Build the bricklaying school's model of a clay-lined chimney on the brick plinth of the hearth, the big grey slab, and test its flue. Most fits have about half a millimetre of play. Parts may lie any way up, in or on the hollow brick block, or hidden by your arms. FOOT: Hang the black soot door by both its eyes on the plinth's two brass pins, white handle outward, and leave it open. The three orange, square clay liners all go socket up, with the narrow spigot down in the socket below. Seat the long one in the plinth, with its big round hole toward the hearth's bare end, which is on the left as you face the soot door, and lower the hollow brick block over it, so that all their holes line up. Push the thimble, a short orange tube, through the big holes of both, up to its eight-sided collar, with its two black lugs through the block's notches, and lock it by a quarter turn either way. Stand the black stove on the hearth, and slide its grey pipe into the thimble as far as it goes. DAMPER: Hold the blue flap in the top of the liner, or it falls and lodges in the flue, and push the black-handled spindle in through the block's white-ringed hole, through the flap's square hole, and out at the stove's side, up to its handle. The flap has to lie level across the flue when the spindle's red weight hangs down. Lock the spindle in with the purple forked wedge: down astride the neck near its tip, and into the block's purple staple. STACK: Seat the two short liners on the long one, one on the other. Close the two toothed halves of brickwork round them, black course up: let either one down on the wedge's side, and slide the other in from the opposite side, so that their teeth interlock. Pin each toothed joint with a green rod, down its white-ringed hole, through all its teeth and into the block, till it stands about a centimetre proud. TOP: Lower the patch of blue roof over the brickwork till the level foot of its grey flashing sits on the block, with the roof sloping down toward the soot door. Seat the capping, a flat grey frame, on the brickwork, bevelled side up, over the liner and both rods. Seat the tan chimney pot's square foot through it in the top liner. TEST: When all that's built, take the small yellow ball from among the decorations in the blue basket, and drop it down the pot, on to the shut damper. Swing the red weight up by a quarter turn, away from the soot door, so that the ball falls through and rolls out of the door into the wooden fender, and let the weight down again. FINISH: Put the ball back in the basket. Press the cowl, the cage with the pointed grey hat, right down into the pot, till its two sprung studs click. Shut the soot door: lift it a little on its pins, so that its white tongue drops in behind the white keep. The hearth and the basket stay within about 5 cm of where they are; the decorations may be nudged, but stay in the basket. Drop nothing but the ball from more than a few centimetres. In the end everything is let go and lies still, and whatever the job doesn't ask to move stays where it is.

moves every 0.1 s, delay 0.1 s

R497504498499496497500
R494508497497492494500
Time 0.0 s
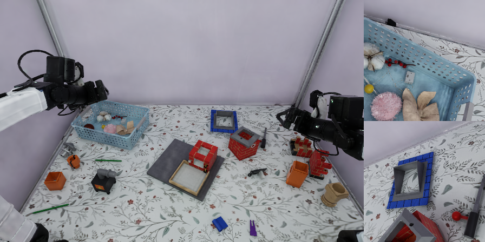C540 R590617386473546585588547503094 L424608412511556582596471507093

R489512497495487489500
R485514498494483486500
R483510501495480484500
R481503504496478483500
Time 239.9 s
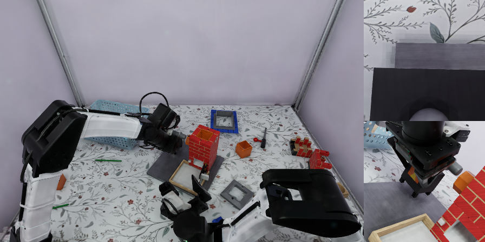C540 R498647343480507598581444521093 L490658396527581552587502452054

L503505501
L502503500
hold
hold
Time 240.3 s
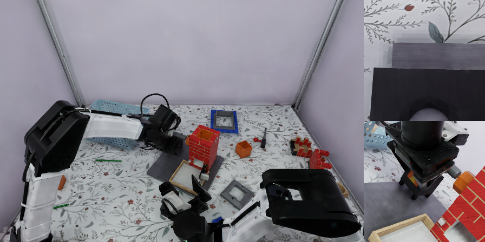C540 R498647343480507598581444521093 L491659396527581552587502451054

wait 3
L500500499499501500490
L501500499
L502501498
L504502498498502501490
L504502498
L505503498
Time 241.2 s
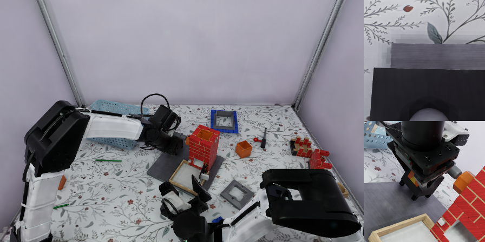C540 R498647343480507598581444521093 L491659396527581552587502451054

L504501499
L504501499
L504501499
L504501499
L503501498
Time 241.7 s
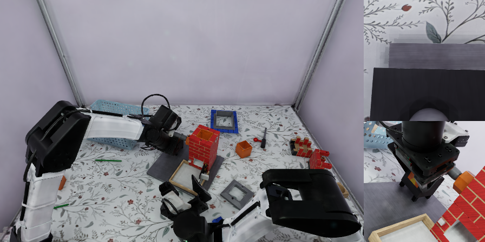C540 R498647343480507598581444521093 L492660396527581552587502451054

L501501498
L500501498
hold
hold
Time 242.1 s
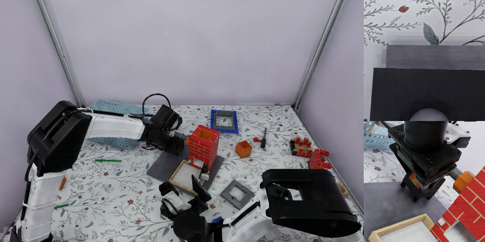C540 R498647343480507598581444521093 L492660396527582551587502451054

hold
L500501498
L502501497
L504500496
L505500495
L506500495
L505500497
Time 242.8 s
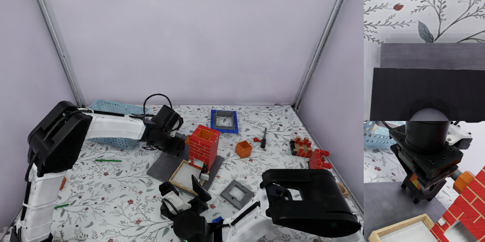C540 R498647343480507598581444521093 L493659395527582550586502450054

L503500499
hold
hold
hold
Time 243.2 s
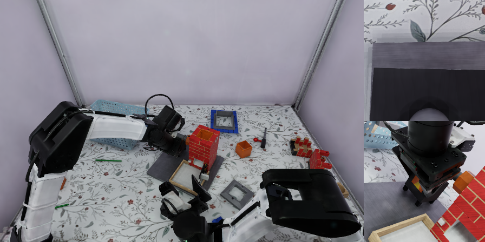C540 R498647343480507598581444521093 L494659394528582550586502449054

hold
L501501500
L502501499
L505501497500499499490
L507500496
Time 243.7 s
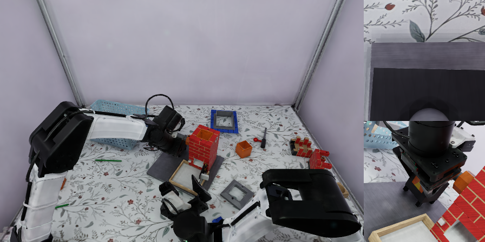C540 R498647343480507598581444521093 L495659394528582550586502450054

L506500496
L506500496
L506500497
L505500497
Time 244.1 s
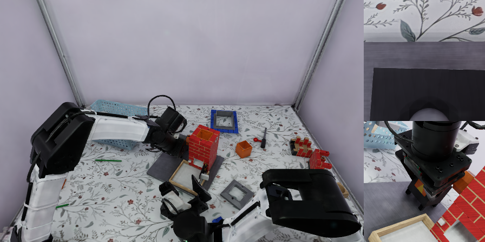C540 R498647343480507598581444521093 L497659392528582550586501450054

L506500497
L505500498500500499490
L504500498
L504500498
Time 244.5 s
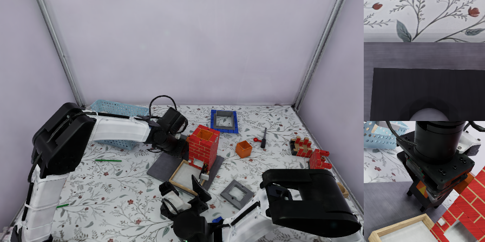C540 R498647343480507598581444521093 L497659392528582550587501450054

L504500498
L504500498
L503500498
L503500498
L503500499
L503500499
L503500499
L503500499
L503500499
L503500499
L503500499
L502500499
L502500499
L502500499
L502500499
L502500499
L504500498
L505500497
L505500497
L505499497
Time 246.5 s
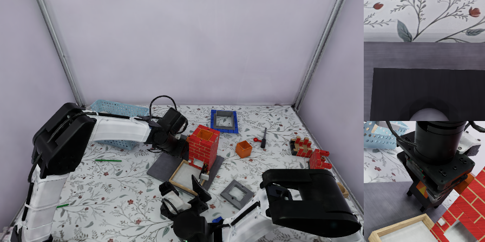C540 R498647343480507598581444521093 L497660392527582551587502451054

L505500497
L505500497
L505499497
L505499497
L505499497
L505500497
L505500497
L505500497
L505499497
L505499497
L505499497
L505499497
L505500497
L503500499500500500514
L500500501500500500508
L500500501500500500506
L496500503
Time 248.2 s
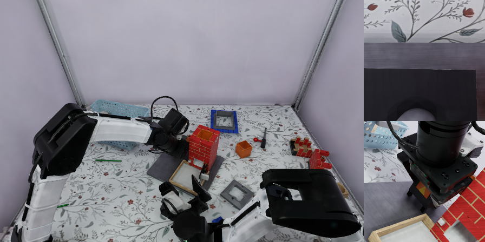C540 R498647343480507598581444521093 L499660391527581551587502451063

R498501500499498497500 L495498499498499500500
R496502501497496494500 L493497496
R496494501493493493500 L491490491497500501500
R495483501491490494500 L490484485496500501500
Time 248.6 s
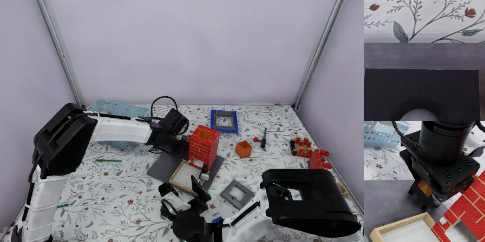C540 R498648343478509597578442522093 L498660392527581552587502451062

R497465500487488499495 L487475481496501499500
R502457501485488502495 L485465477495503497500
R509464499481488502493 L482457478495504494500
R513474496479488501500 L481451481496504490500
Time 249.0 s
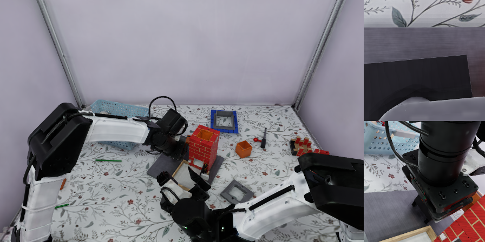C540 R496636343468517593576446536088 L496658387527583548586501450062

R518488491475489501495 L478451484495505488500
R521496489473489501500 L475452486495504486500
R523504486471491501495 L474454486494505486500
R524507484470493501500 L472457485493505485500
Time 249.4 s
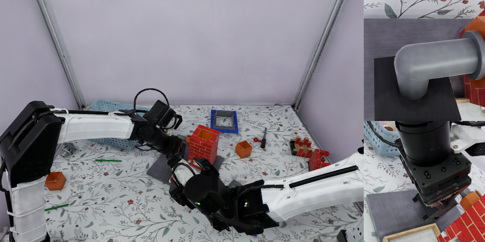C540 R501626341458534584574459553082 L494646381540581542583488445061

R524515482469495500495 L468460484492504485500
R524519480468497499500 L466464482491504485500
R523521479468500498500 L469463478490504483500
R522520479468501498500 L473461476490504481500
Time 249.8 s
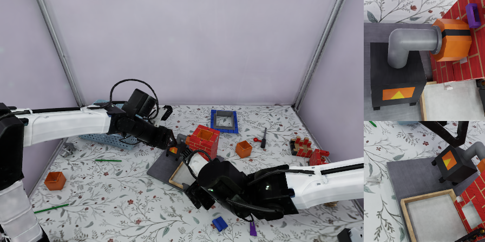C540 R508629337455555570571475565077 L489633377557574535575469442061

R522520478469504497500 L478462474489504479500
R524521477469505496500 L483462474489503478500
R525521476470507494500 L490465475489503477500
R526521476471508492500 L495466476489503476500
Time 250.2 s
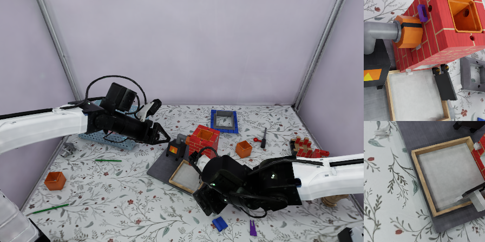C540 R515636332460574553573491568077 L486622369574562525562449440061

R526519476473509490500 L499468477489504475500
R527520476473510489500 L502468477490504475500
R528522476474510487500 L503469479490504475500
R529525476475511484500 L504470479491504475500
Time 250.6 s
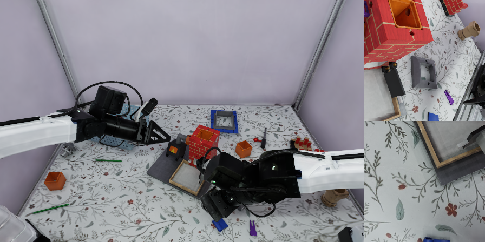C540 R521640326470588537578501563077 L489614361588545514544431443061

R524524480479510485500 L504473480491504476500
R518521484482509488500 L504475482492504478500
R512520491487507491500 L503476484492504479500
R507519496491506494500 L501477487493504480500
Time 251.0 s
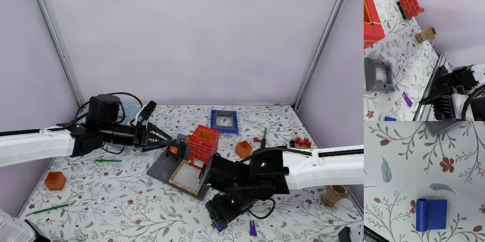C540 R527647321483596522583502556077 L492609354597525504524418448061

R506516498493504495500 L498479490493503482500
R506515498495503495500 L496482493494502483500
R506511498496502496500 L495486496493502485500
R506510498497502496500 L494491499492502486500
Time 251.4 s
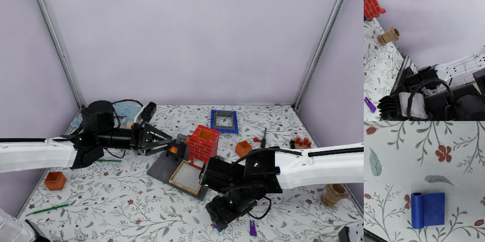C540 R528650321487598518585501553077 L493604348600507496504413451061

R505508498497502497500 L492493502492501488500
R505508498497502497500 L489494504492500489500
R505508498497502497500 L489497507492498491500
R505508498497502497500 L489500509492497494500
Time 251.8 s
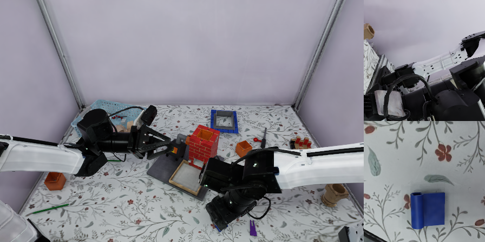C540 R528650321488598517585502553077 L493603345599495490491410457061

R505507499498501497500 L490503512493495496500
R505505499498501497500 L491505514494494499500
R505503498 L491508516494493501500
R504502498 L492509517494493502500
